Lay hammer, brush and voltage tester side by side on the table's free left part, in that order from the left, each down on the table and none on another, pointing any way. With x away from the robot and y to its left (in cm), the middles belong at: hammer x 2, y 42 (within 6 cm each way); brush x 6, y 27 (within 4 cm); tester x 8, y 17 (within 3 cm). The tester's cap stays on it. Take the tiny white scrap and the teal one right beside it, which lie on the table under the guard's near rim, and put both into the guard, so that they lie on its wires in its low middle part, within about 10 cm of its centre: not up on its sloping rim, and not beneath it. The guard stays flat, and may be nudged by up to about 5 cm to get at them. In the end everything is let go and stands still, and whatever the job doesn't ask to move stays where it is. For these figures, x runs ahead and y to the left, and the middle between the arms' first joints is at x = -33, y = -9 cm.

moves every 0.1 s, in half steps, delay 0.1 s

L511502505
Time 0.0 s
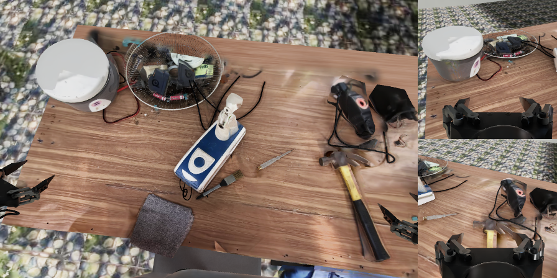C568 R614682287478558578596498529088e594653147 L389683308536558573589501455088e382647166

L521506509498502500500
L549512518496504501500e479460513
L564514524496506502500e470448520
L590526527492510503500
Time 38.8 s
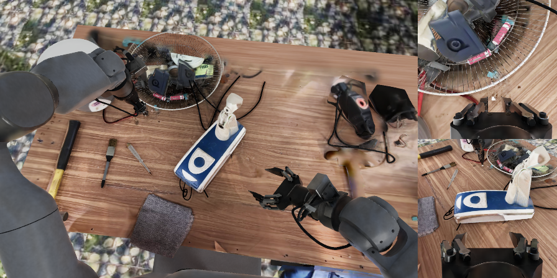C568 R536692300445570545564500577079e630634196 L443728372514598510564499423023e421590300

R552494495502502500508 Le518494502
R536496497 Le520492501
R514496500 L494498501
R504496501e499488496
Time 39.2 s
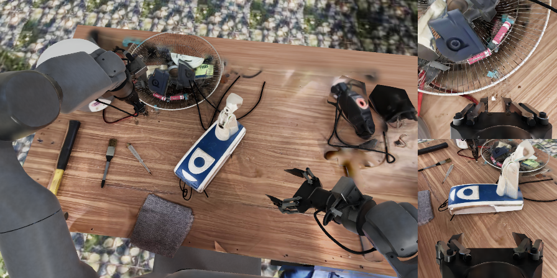C568 R544692300446570546565500576086e627635186 L442728372514599510564499423023e423590300

Re500488500
hold
R496498501
R496498501
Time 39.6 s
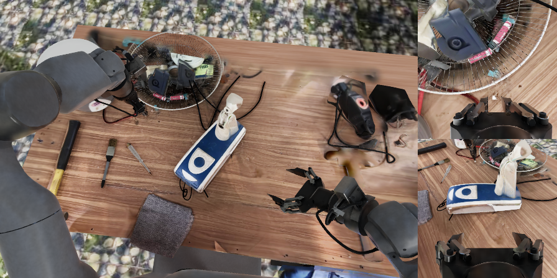C568 R544691300446570547565499576086e627634186 L442728372514599510564499423023e423590300

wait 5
L500506498
L498510498
L496518497
L495526495
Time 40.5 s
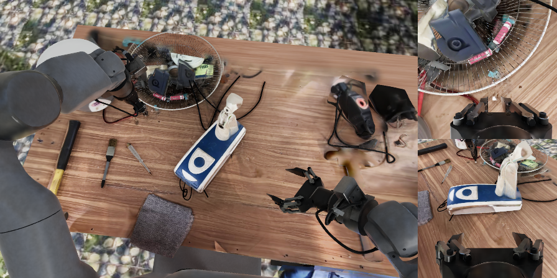C568 R544691300446570546565499576086e627634186 L442729372514598511564499423023e423591300

L496522497
L496516497
L498508500
L498506500
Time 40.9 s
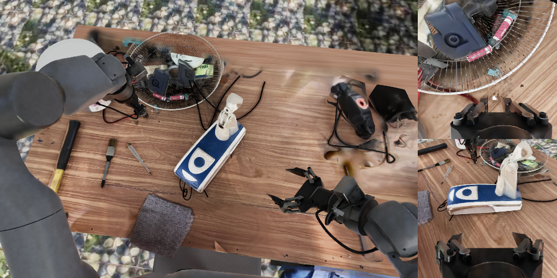C568 R544691300446570546565499576086e627634186 L442732372514598511564499423023e423592301

L498504498500500500478
L499504496500500500478
L499504496500500500487
L499504496500500500494
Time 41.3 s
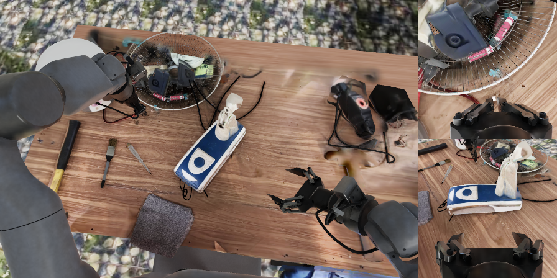C568 R544691300446570546565499576086e627634186 L442732372514598511564500423007e423592301

L499504496500500500494
L499504496500500500494
L499490496
L499478496
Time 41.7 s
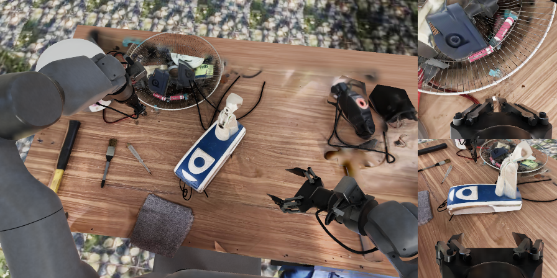C568 R544691300446570546565499576086e627634186 L442732372514598511564500423007e422591300

L500456500
L498440502
L499440504
L498446502
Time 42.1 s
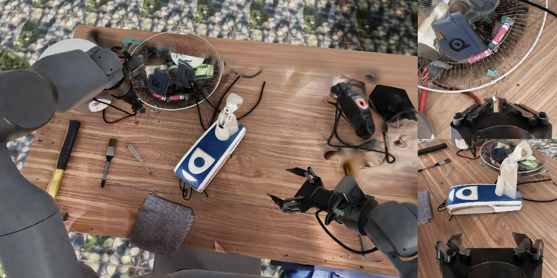C568 R544691300446570546565499576086e627634186 L442722371514598511564500423007e422587298

L498470500
L498488502
hold
hold
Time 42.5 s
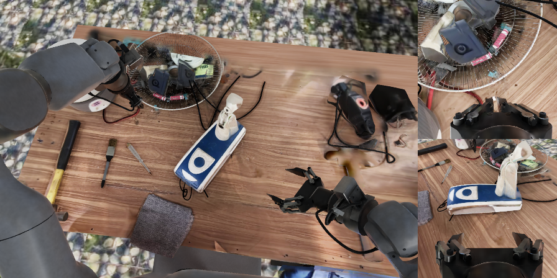C568 R544691300446570546565499576086e627634186 L442718372514598511564500423007e422584296

L507496509502506500494
L516492518506510499494
L542488541514518498494
L560488555518526500494
L577492569522532499494
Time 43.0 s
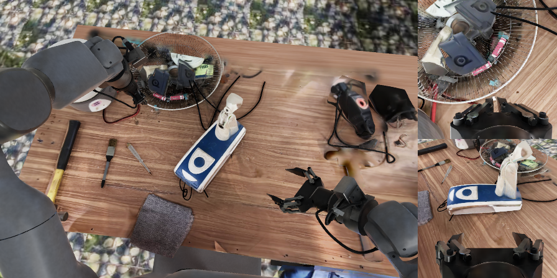C568 R544691300446570546565499576086e627634186 L448717378516597517554506416007e425585297

L589496577524536499494
L582512574520532497494e510548531
L574526571516526498494e505562536
L552540558512514496494
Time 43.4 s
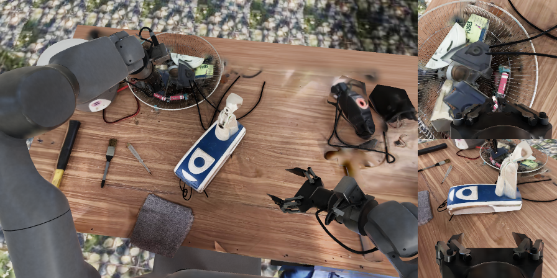C568 R544691300446570546565499576086e627634186 L464719392522594526534518407007e430592302

L536544548508508499494
L518540532
L511532523e492544515
L506518513e481532509
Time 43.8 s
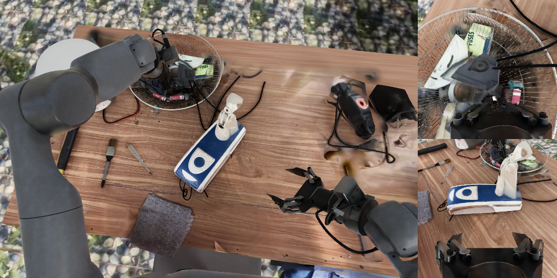C568 R544691300446570546565499576086e627634186 L469727399522593528530521407007e431602307

L505510507
L503502506500500498514
L501500504500500500509
L501498504502500500507
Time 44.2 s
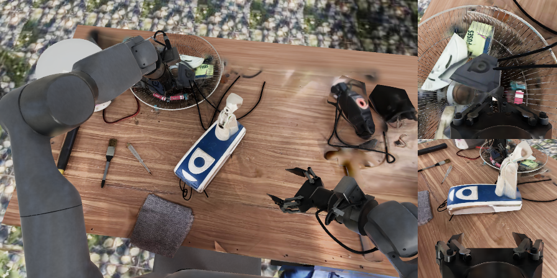C568 R544691300446570546565499576086e627634186 L469728399523593528530520407016e429605308

hold
hold
hold
hold
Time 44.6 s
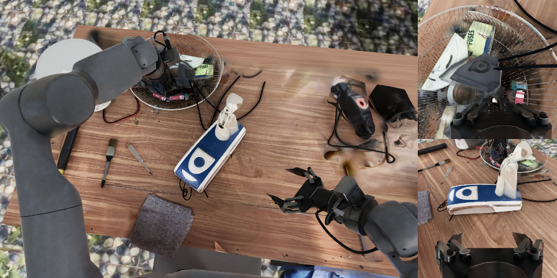C568 R544691300446570546565499576086e627634186 L469728400523593528530521407016e429605308

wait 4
L499492496
L497484494
L492468483500498498500
L486456472500496498500
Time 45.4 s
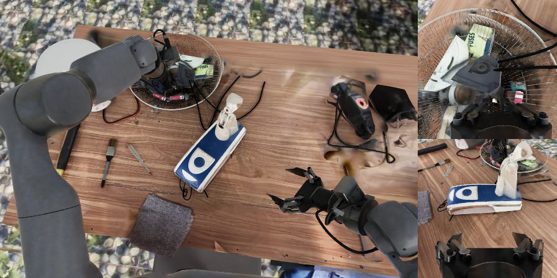C568 R544691300446570546565499576086e627634186 L469725398524593529530521407016e426602306

L479452460503490492500e429456463
L476456453508486485500e407460454
L471476445511478474500
L475488445512474468500
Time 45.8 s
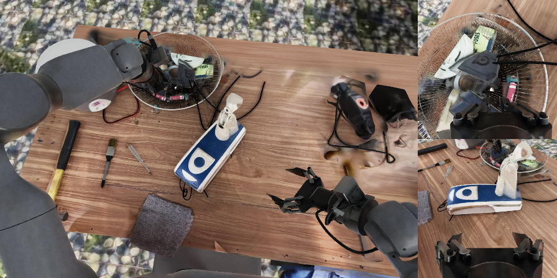C568 R544691300446570546565499576086e627634186 L463716392530588538542524413016e411596298

L471502445512470466507
L471504447513468464507
L471506447513468464508
L469508448513468464505
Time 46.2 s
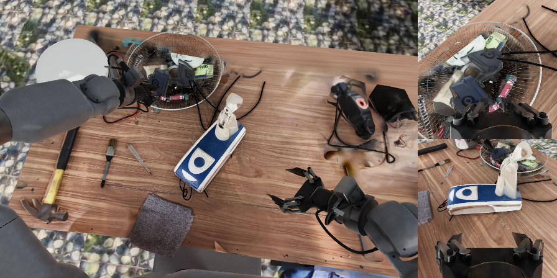C568 R544691300446570546565499576086e627634186 L456715384539573556566519428023e390599286

L469508450513468464506e411558437
L467512446513468464500e419564438
L471520451512470466500
L476532455510474470500
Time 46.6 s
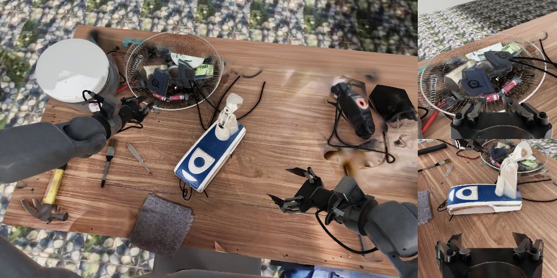C568 R544691300446570546565499576086e627634186 L449715376541555573585508447028e376609276

L482548468507482479500
L489560481502488486500
L498556502501494494500
L502552514
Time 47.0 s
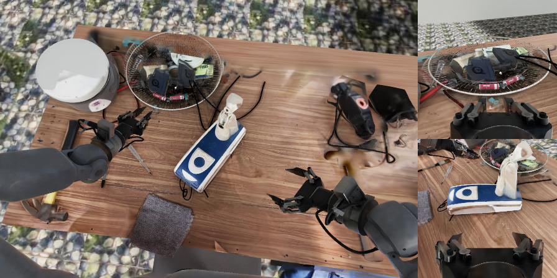C568 R544691300446570546565499576086e627634186 L447724373539546579590500456028e373618276

L504534518
L504520516e506520511
L503508510e498514502
L500506502
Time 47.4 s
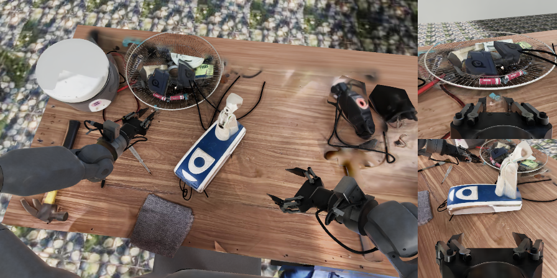C568 R544691300446570546565499576086e627634186 L449728376539546579590500456028e376621280

L496504499
L498504500
L498504500
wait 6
L501502504
L503504506
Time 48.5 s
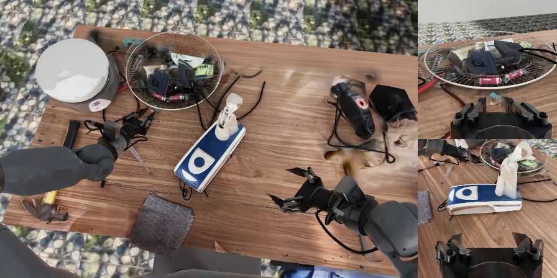C568 R544691300446570546565499576086e627634186 L448728376539547579590500456028e376622281

L506508513
L508512517
L507512519
L506512517
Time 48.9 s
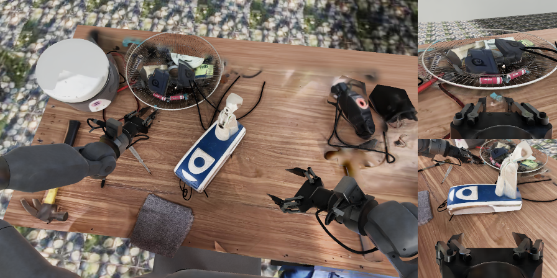C568 R544691300446570546565499576086e627634186 L450731379539547579590500456028e378623283

L506508513
L505506507
L500506502e496510497
L500506498e493510495
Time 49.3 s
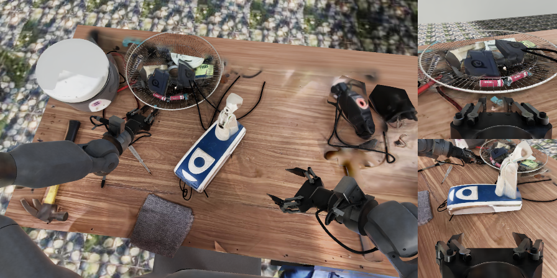C568 R544691300446570546565499576086e627634186 L451731381539546580590500456028e379624285

L498506496498498500472
L498506496498498500472
L499506494498500500481
L499504496498500500488
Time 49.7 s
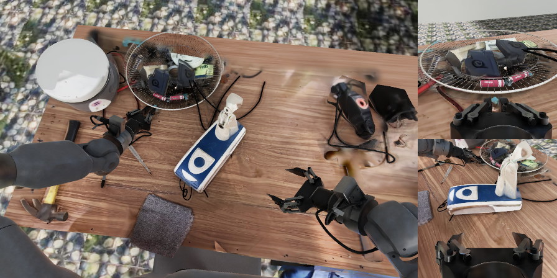C568 R544691300446570546565499576086e627634186 L450731381538546580590500457013e379625284

L499504496500500500488
L499504496500500500488
L496498488
L491490481
L481476460
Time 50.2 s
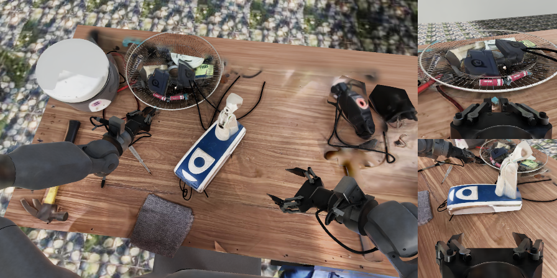C568 R544691300446570546565499576086e627634186 L450731379539547579590500456013e377624281

L473462447
L484436468
L497416494
L506430511e479486462
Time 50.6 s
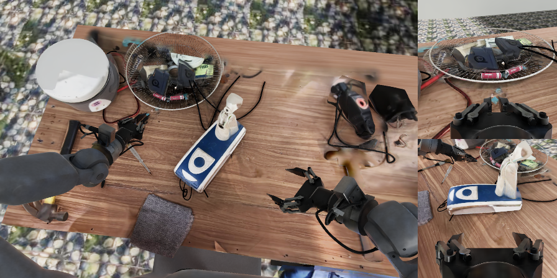C568 R544691300446570546565499576086e627634186 L446723371538548579590500456013e371621273

L505466509e489500481
L503488506
L503490506
L501490508
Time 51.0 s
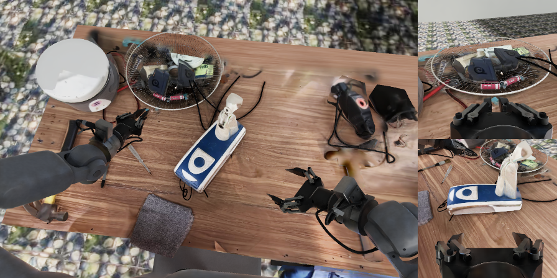C568 R544691300446570546565499576086e627634186 L446720371538548579590500456013e369620270

L501490508
L501492506
L499494504
L498496502
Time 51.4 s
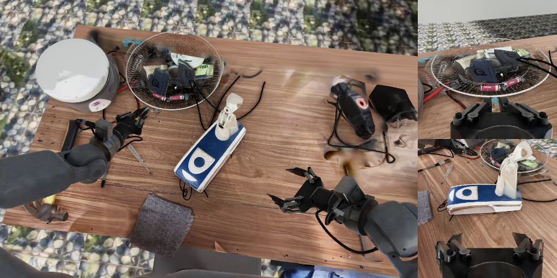C568 R544691300446570546565499576086e627634186 L446719372539547579590500456013e369620269

hold
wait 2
L504498503497504504490
L507496507495508509490
L514488516492514515490
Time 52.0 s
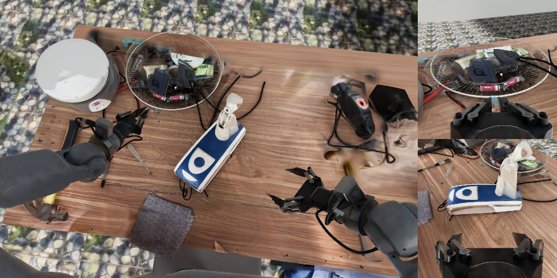C568 R544691300446570546565499576086e627634186 L447718373539549578589502454013e369618270

L519488520489520522490
L528480531487528528490
L531480534486530532490
L533480538486532534490
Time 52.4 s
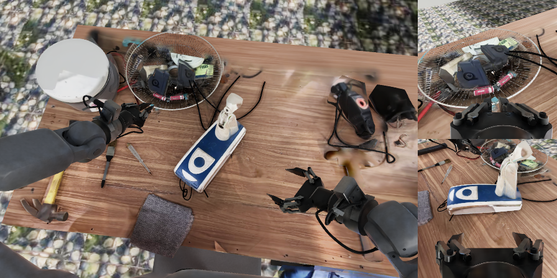C568 R544691300446570546565499576086e627634186 L452717376542565564577512438013e376610276

L535484538486532534490
L537492538485532536490
L539498537485532536490
L541500539487532536490e599472566
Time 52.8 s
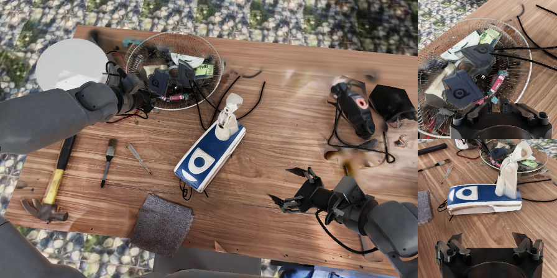C568 R544691300446570546565499576086e627634186 L461716381537581545556519419013e391601288

L537504540486532534490
L536516542487526528490
L530526545489520524490
L519542540492512517490
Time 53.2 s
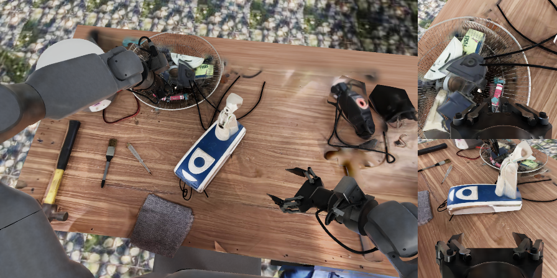C568 R544691300446570546565499576086e627634186 L469718389527592530534520408013e410599299

L513548539497506510490
L505546526
L502538516
L501526508
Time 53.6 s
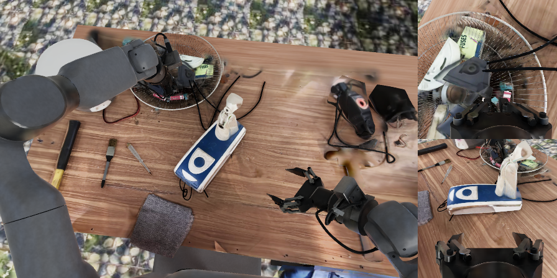C568 R544691300446570546565499576086e627634186 L471726394524593529531521407013e419604305

L500516502
L502508500500500500514
L500504500500500500507
L502504500498500500505
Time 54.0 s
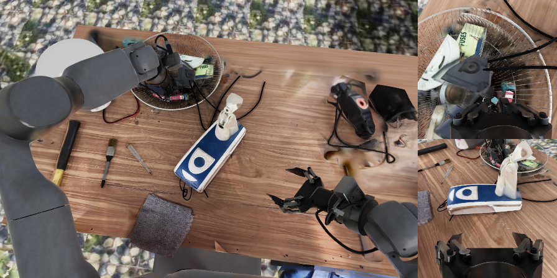C568 R544691300446570546565499576086e627634186 L471728395523593529531521407020e420606306

hold
hold
hold
hold
